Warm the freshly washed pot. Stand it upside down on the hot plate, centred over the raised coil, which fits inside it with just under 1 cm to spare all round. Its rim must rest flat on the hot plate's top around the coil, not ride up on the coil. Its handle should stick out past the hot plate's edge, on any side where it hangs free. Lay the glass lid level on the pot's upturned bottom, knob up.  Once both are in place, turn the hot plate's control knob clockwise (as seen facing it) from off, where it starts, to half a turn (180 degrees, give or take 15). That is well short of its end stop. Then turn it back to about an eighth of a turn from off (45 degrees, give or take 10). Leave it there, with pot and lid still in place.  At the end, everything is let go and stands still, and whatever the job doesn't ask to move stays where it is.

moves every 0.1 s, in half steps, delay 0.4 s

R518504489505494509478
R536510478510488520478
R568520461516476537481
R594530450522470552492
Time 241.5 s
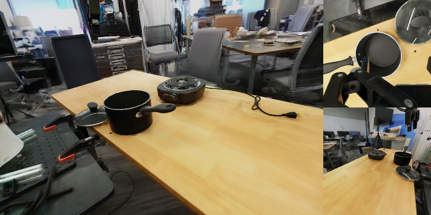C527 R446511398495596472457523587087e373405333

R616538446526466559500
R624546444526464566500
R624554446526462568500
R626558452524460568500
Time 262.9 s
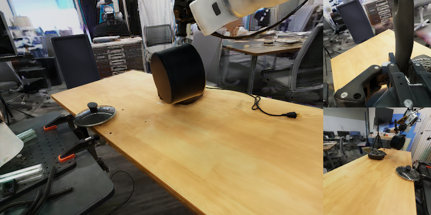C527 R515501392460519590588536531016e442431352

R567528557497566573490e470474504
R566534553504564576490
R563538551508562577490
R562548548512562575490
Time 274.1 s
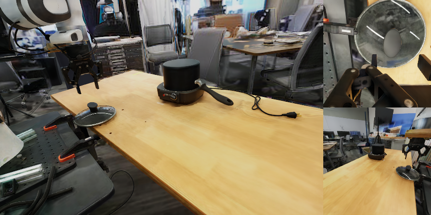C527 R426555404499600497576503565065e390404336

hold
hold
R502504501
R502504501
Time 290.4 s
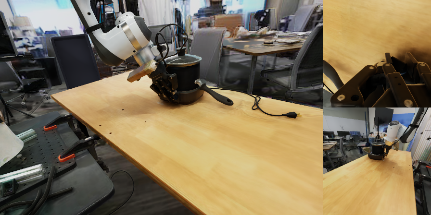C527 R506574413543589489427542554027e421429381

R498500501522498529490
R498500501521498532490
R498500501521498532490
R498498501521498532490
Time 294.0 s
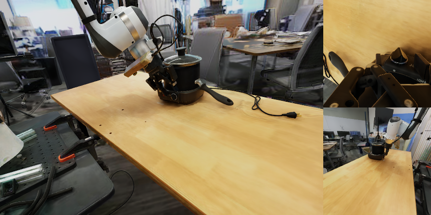C527 R505567413552583483430554548055e418425378

R502514491477498461500
R506510490484496469500
R505506488491498482500
R503502489497498488500
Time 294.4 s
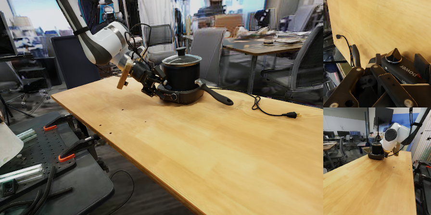C527 R501568415575557465453582533054e408432392

R499500488500498494500
R496498486
R493498488
R491500488
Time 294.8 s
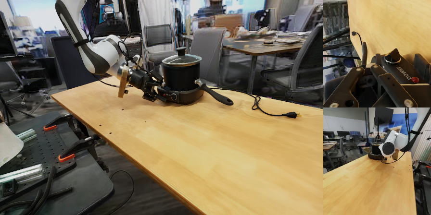C527 R501570415582542461465591524054e404439400

R488500487
R488500487
R491498490
R495498495
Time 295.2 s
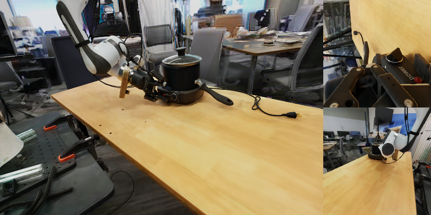C527 R502570415583541461467591524054e404440401

R498496499
R500496500
R500496500
R500496500
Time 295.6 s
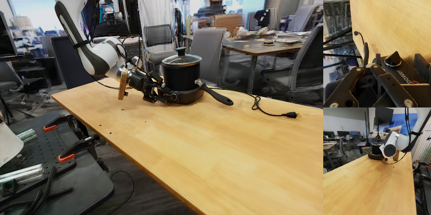C527 R501570414583540462467591524054e404440401

R500496500
R498496501
hold
hold
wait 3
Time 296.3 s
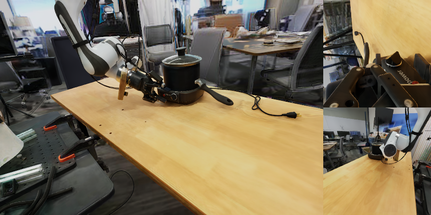C527 R501570414583540462468591524054e404440401

hold
hold
R512506499498500501494
R524510496498500501494
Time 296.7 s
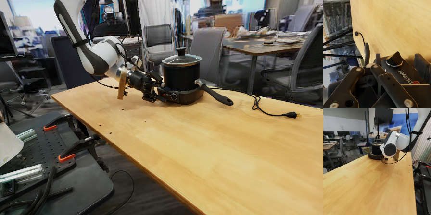C527 R501570414583540462467591524054e404439401

R536514495
R545520492
R545522496
R540526502
R529528507
R520528511
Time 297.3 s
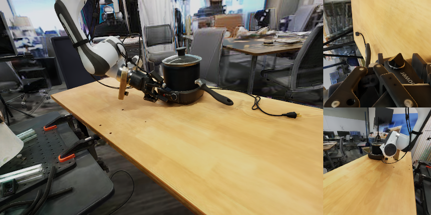C527 R502569413583539461468592524048e404439400

R516528512
R516526512
R515526510
R513524511
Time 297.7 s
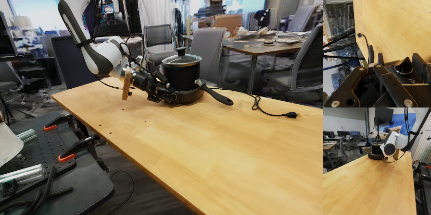C527 R506569411583539461469592524048e406440400

R513522509501498502460
R512516505499498502460
R507508502501498502460
R502502501501498502465
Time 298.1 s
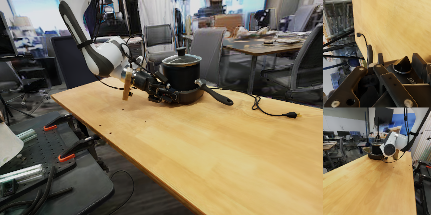C527 R506570412583539461468592524048e406441401

R500498500500500500472
R500498500500500500472
R500500500503500503472
R500500500504500507490
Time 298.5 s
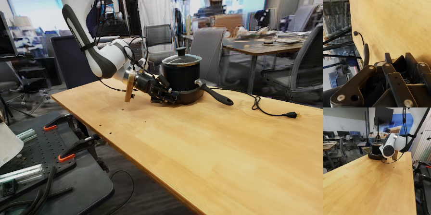C527 R508572412583540462467592524028e407443402

R500500500506500509490
R500500500509500512490
R500502500512500515490
R500502500513500519490
R498502501517500524490
R498502501520500528490
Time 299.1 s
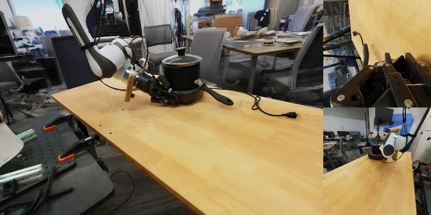C527 R508572412583541462466591524028e407443401

R499502502523498531490
R499502502523498533490
R499502502526498535490
R499502502526500536490
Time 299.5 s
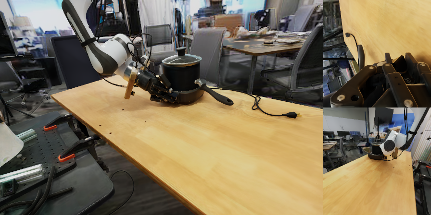C527 R508573412579550464459586530028e409439398

R499500502527500538490
R497500503527500538490
R497500503527502538490
R496500501527502538490
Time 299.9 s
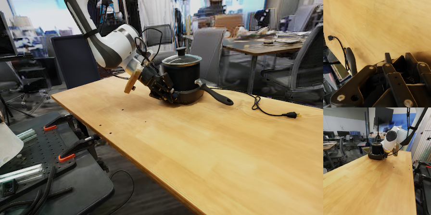C527 R508573413569566472445574539028e414434391

R494498502527502538490
R494498502526502536490
R496498501524502535490
R496498501523502533490
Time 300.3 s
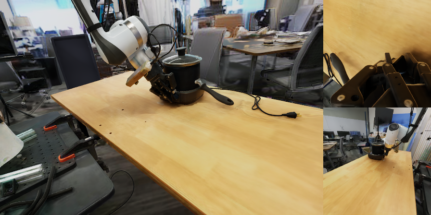C527 R507574413554582483432555548028e420430383

R496498501523502533490
R496498501523502533490
R496498501524502535490
R496496501524504537490
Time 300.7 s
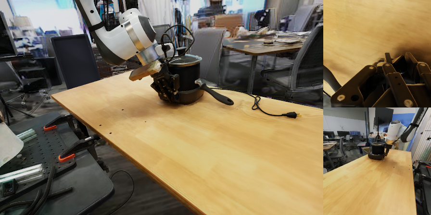C527 R507574413537593495423534554028e428428372

R494496502523504539490
R494496502523504541490
R494496502523504541490
R494496502524504543490
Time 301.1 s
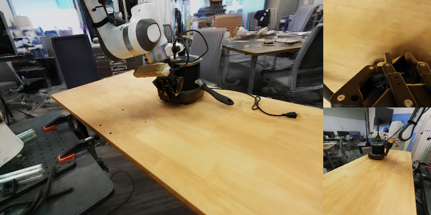C527 R506574414521597508419513557028e437428358

R493496504526504545490
R493494504527504547490
R491494505527504547490
R491494505527504549490
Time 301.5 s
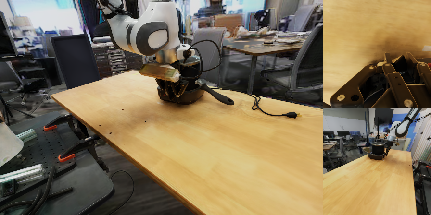C527 R506574414504598521418491556028e444432343

R491494506527504549490
R489494507527504549490
R491494506529502548490
R491494506529502548490
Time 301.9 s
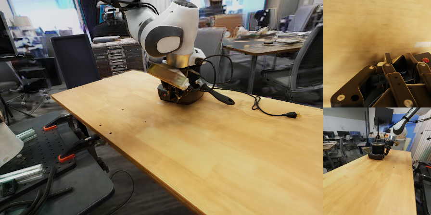C527 R506574414485593534422468553028e450439330

R491494506529502548490
R491494505529502548490
R491494505527500547490
R491494505526500545490
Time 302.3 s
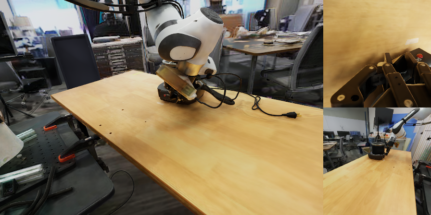C527 R506574414467582546431446548028e455450321

R493494504523500541490
R493494504522500537490
R493494504519498532490
R493496504518498530490
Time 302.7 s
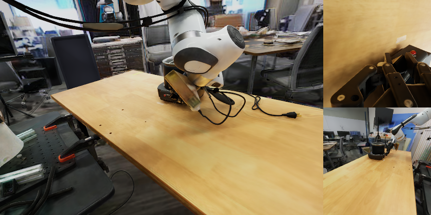C527 R505573415453567557444427539028e458461316

R495496503515498525490
R495496503512498522490
R495498503509498518490
R495498503509496516490
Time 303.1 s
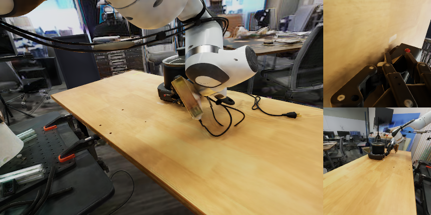C527 R505573415443553563456416531028e460471314

R495498503505496511490
R495500503503496510490
R495500503502496506490
R495500503499496504490
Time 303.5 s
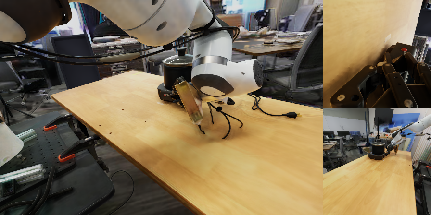C527 R505573415440544567464410526028e461477314

R495500503
R495500503
R495500503
R495500503
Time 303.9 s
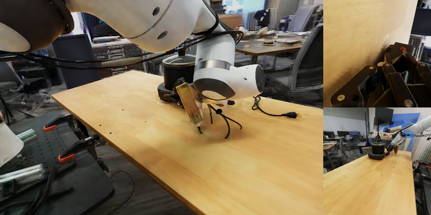C527 R505572415439541568466409524028e461480313

R495500503
R495500503
R495500503
R495500503
R495500503
R496500501498496501490
R500500500496496499490
R500502500493496496490
R500502500492496492490
R500502500486496487490
R500502500482496480490
R500502500479496475490
R500504500475498469490
R498504501472498466490
R498504501470500465490
R496504501467500461490
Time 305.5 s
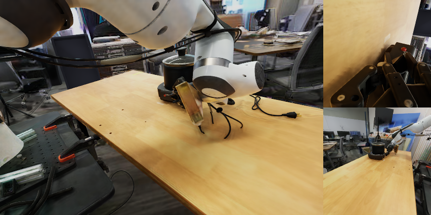C527 R505573415440544566463411526028e461477314

R496504501464502460490
R496502499462502458490
R494502500461502456490
R494502500460504457490
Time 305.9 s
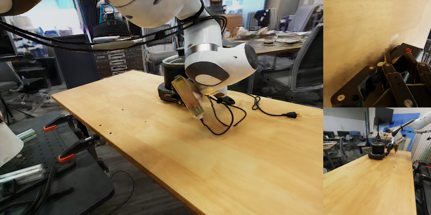C527 R506573414447558561450420533028e460469314

R494502500460504457490
R494500500460504457490
R494500500460506459490
R494500500460506459490
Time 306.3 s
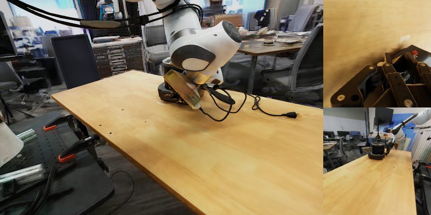C527 R506573414460575553436436542028e457457316

R494500500460508459490
R494500502462508458490
R494498502464508460490
R494498502466508459490
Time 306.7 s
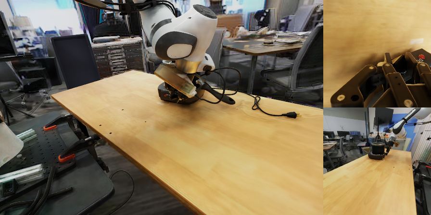C527 R507574414477589540424458550028e453445324

R492498502469508461490
R492498502473508462490
R492498502474508464490
R492498502476508465490
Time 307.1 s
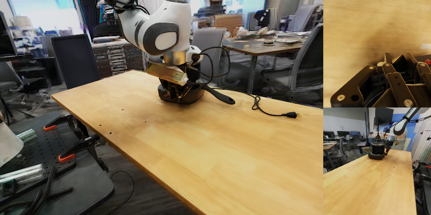C527 R507574413497597524418484554028e447434338

R490498503477508467490
R490498503477508467490
R490498503477508467490e423502616
R490498503476508465490
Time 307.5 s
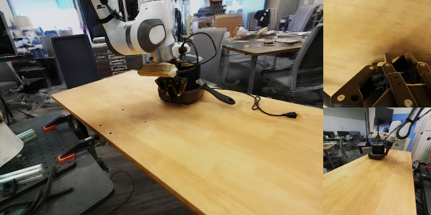C527 R508574413518598509417510555028e439429355

R490498503476508463490
R490498503474508464490
R490498503473508462490
R492496502473508460490
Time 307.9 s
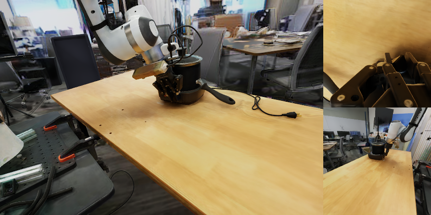C527 R508574413535593497421531553028e429428371

R492496502472506458490
R492496502472506456490
R492496502472504456490
R492496502472504458490
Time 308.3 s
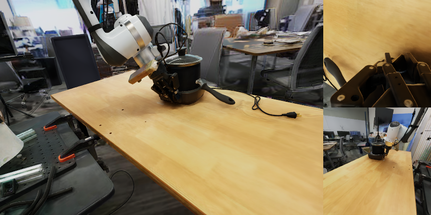C527 R509574412551585486429551548028e419431385

R490496503475502459490
R490496503478502463490
R491496505478502464490
R491498505481500468490
